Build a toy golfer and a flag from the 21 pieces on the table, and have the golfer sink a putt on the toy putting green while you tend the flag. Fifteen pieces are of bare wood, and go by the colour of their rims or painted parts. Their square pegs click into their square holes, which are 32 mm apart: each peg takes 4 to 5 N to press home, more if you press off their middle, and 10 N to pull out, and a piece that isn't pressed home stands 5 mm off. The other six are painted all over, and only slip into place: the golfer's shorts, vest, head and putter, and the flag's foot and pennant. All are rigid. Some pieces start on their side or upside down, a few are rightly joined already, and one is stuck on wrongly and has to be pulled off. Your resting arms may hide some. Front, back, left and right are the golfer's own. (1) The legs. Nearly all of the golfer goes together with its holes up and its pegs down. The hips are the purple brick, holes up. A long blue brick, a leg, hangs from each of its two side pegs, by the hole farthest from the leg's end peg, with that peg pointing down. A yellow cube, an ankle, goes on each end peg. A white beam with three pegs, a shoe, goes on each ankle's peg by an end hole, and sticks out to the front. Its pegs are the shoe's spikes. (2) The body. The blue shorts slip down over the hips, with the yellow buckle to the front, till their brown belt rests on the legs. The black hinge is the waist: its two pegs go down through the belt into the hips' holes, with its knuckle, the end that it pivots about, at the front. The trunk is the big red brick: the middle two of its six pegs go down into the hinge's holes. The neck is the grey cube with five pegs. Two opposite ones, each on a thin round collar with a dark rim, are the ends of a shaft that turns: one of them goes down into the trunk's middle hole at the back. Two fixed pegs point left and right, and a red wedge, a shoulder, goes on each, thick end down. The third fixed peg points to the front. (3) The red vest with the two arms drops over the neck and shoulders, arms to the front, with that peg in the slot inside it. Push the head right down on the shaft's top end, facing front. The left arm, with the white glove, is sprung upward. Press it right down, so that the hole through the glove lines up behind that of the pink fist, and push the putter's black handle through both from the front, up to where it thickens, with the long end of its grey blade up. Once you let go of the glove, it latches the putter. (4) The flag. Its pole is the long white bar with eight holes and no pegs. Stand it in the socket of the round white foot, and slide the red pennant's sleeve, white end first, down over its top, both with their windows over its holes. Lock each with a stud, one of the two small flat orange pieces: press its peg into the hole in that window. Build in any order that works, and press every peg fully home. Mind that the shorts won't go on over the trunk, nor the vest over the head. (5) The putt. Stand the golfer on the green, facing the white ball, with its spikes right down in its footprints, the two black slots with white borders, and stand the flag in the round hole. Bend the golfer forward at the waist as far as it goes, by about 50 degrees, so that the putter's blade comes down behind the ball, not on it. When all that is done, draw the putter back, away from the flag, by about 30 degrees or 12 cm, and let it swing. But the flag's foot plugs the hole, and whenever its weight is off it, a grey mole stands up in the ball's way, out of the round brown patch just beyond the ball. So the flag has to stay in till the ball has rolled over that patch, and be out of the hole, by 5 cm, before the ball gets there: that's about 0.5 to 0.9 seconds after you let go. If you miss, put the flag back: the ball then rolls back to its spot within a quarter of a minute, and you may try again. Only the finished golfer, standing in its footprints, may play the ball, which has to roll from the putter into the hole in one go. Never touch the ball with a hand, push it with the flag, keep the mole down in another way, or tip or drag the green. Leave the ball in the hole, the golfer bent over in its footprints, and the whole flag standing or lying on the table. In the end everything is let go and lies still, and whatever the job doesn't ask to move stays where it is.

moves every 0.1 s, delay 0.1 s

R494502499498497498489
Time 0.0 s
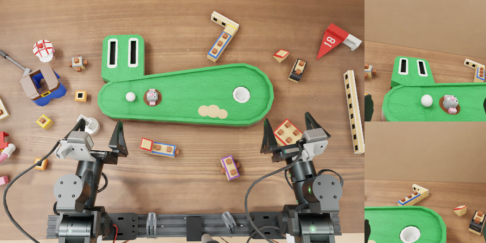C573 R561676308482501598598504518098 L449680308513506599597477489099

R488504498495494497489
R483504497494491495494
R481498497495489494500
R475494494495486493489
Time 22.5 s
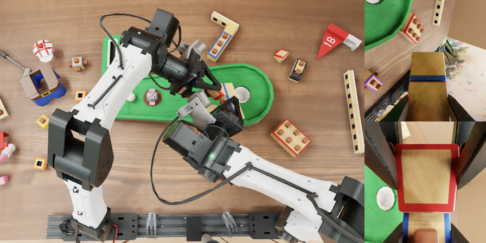C573 R530680320539535585550414513031 L521675324585547474550414511031

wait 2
L499502501
L499502501
L499502501
L499502501
L499502501
L499502501
L499502501
L499502501
L499502501
L499502500
L499502500
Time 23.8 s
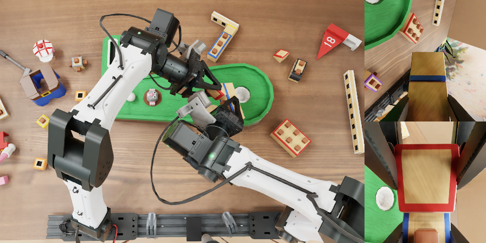C573 R530680320539535585550414512031 L521675324585546475550414512031

L499502500
L499502500
L499502500
L500502500
hold
hold
L499502500
L499502500
L499502500
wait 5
R505504501498502498490 L497496500500500499490
R511509501497503496490 L495489500501499497490
R515513501496504495490 L494482500501499495490
R515513501496504495490 L494483500501499495490
R514513501496503495490 L494483500501499496490
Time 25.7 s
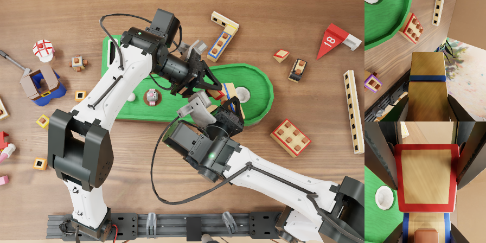C573 R530680319540535585550414512031 L521675324585546475550414511031

R514513501496503495490 L494483500501499496490
R514513501496503495490 L494483501501499496490
R514513501496503495490 L494483501501499496490
R514513501496503495490 L494483501501499496490
R514513501496503495490 L494483501501499496490
R514513501496503495490 L494483501501499496490
R509514500495502496490 L496483500502500495490
R505515499495501497490 L497482500502500495490
R503515498494500498490 L498482500502501494490
R500515498494499499490 L499482500502501494490
R497515497493498499490 L500482500503501494490
R494516497493497500490 L501481500503501494490
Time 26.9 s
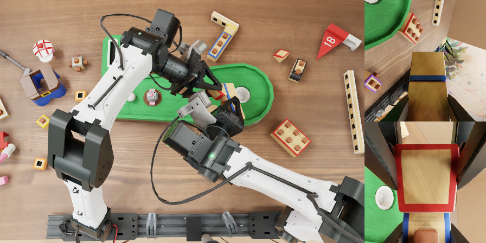C573 R530680319540535585550414512031 L521675324585546474550414511031

R491516496492496501490 L502481500503502493490
R491516496492496501490 L502481500503502493490
R492516496492496501490 L502481500503502493490
R492516497492496501490 L502481500503502493490
R492516497492496501490 L502481501503502493490
R492516497492496501490 L502481501503502493490
R492516496492496501490 L502481501503501493490
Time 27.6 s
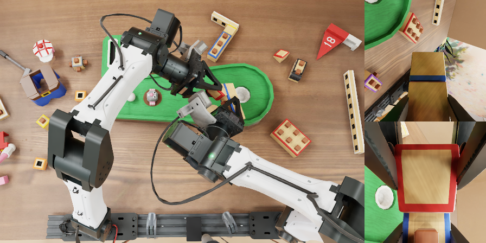C573 R530679319540535585550414512031 L521675323585547474550414511031

R492517496492496500490 L502482501503501493490
R492517496492496501490 L502482500503501493490
R492517497492496501490 L502482499502501493490
R492517497492496500490 L502482499502501494490
R493517496492496500490 L502482499502501494490
R493517496492496500490 L502482499502501493490
R493517496492496500490 L502482499502501493490
R493517496492496500490 L502482499502501494490
R493517496492496500490 L502482499502501494490
R493517496492496500490 L502482499502501493490
R493516496492496500490 L502482499502501493490
R493516497492496500490 L502482499502501493490
R493516497493496501490 L502482499502501493490
R493516497493496500490 L502482499502502494490
R493516496492496500490 L502482499502502494490
R493516496492496500490 L502482500503501493490
R493516497492496500490 L503482501503501493490
R493516497493496500490 L502483499502501494490
R493516497492496500490 L502483499502501494490
R494516497492496500490 L502482499502501494490
R500521496491498498490 L499476499502501492490
R506527496489499496490 L496469499502500490490
R512532496488500494490 L493462499503500488490
R518537495486501492490 L490455499504499486490
R521540495485502491490 L487453496507497482490
R524542494484502490490 L484452494509495478490
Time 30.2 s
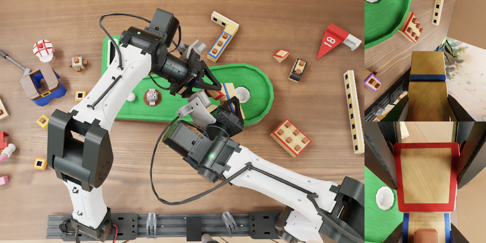C573 R533682319542536583548413513031 L519672323587544476547412511031

R513535494487500493490 L487460496503503481490
R501514496494499498490 L494490497489513492490
R500508498496499499490 L505510511491512504490
R499507498497499500490 L511516521503507511490
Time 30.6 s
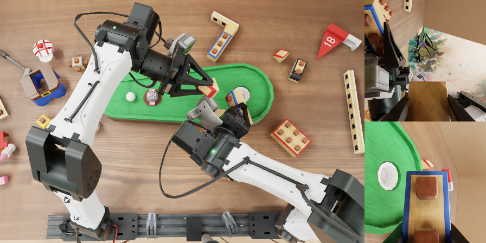C573 R537689318546541579542412522031 L515658321591530470536408518031

R499506499 L509511510510496512490
R499506499 L506509501511487512490
R499506499 L500515491502487505490
R499505499 L495515489496489499490
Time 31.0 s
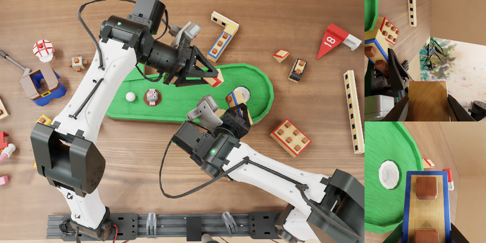C573 R537689318546542578542412522031 L517657324591537481538407501031

R499505499 L495521495494493495490
R496504499 L499524499488500501490
R494502500499498501490 L500520503485505506490
R492500500500498502490 L504516511491508506490
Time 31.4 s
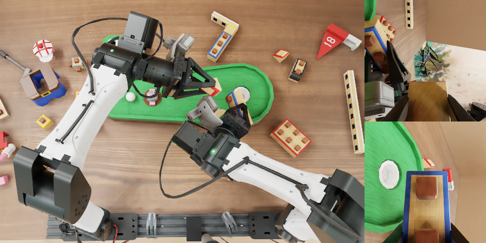C573 R537689318546542578542412522031 L516659318592534481537408512031

R492500500500498503490 L506516517501506503490
R493500501500498503490 L505515514505504501490
R493500501 L503513510503502501490
R493500501 L503513509
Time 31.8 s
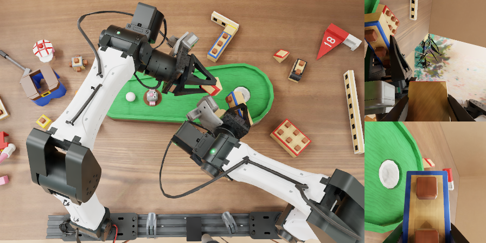C573 R537689318546542578542412522031 L517659321591535477538408509031

R494500500 L503514508
R494500500 L502515508
R494500501 L502514508
R494500501 L503514508
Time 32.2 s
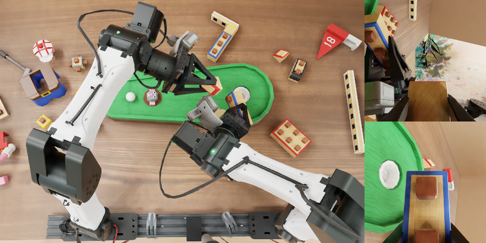C573 R537689318546542578542412522031 L517659320591535477538408509031

R494500500 L503514508
R494500500 L503514508
R494500500 L503514509
R494500500 L503514508
R494500500 L503515508
R494500501 L503515508
R494500501 L503515508
R495500500 L503515508
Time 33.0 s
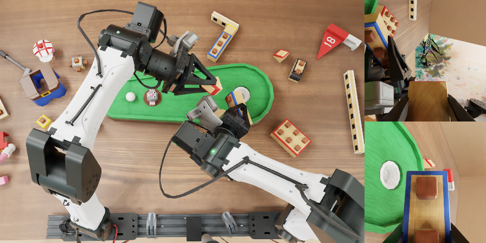C573 R537689318546542578543412522031 L517659321591535477538408509031

R496499500 L503515508
R496499500 L503515508
R496499500 L502513507
R496499500 L501508504
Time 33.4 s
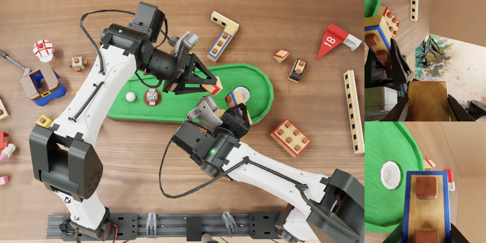C573 R537689318545542578543413523031 L517662322590536476539408510031

R496499500 L500503502
R496499501 L500501502
R497499500 L500502501
R497499500 L500502501
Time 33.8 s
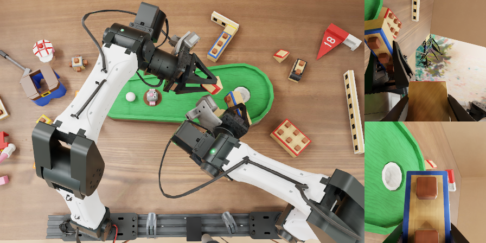C573 R536689318545543578543413523031 L517662322590536476539408510031

R498499500 L500503501
R498498500 L500503501
R498498500 L500507503499498505490
R498498500 L500510505496496508490
R498498500 L500513507494493510490
R498498500 L500514508492492511490
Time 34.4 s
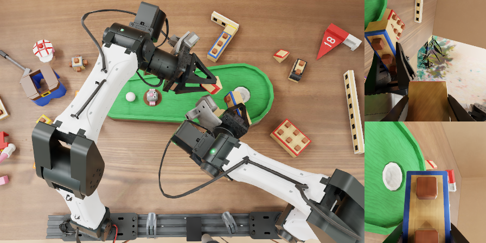C573 R536689318545543578543413523031 L517663323590538478541410511031

R498498500 L499518508488488514490
R498498500 L499521509485486516490
R498498500 L498523509483483518490
L497524509482481518490
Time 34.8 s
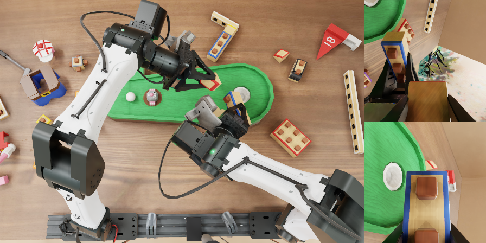C573 R536690318544543579543413524031 L516667327586548484551417525031

L495524511483479518490
L493523512483477517490
L492522512483476516490
L492520513483475515490
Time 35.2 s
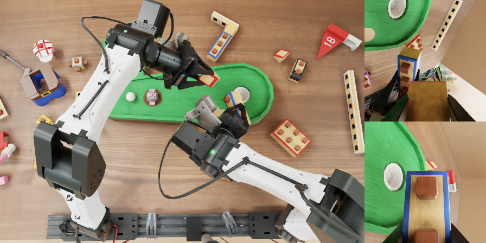C573 R536690318544543579543413524031 L515672332581559494555430545031

L491517513484474514490
L491515514485473513490
L489514512487473511490
L488513509488473510490
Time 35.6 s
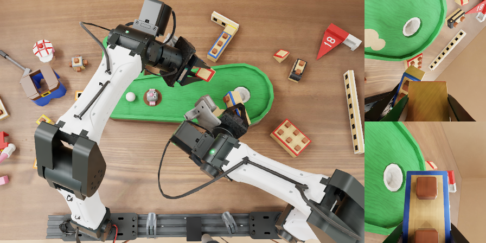C573 R536689318544543579544413523031 L514676338574567504549442565031

L484520495487478511490
L481522484488483511490
L480523473490490510490
L480523468492495509490
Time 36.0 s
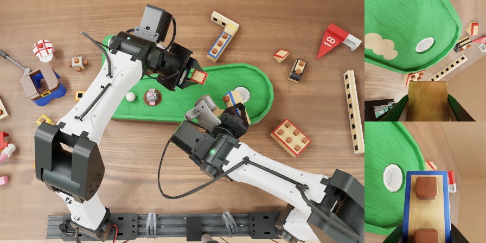C573 R536689318544543579544413523031 L510683336567574506543455578031

L481522465493498508490
L485515473495499507490
L484515471495500506490
L483517468496502506490
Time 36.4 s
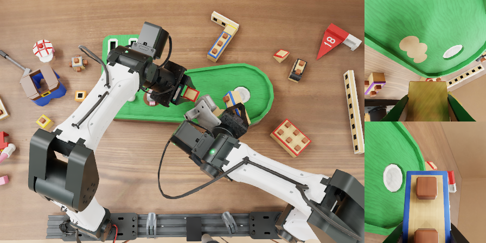C573 R536689318544543579544413523031 L505691326561579500544466583031

L480521462495503507490
L484516470497502506490
L484516470497503506490
L482517466496503506490
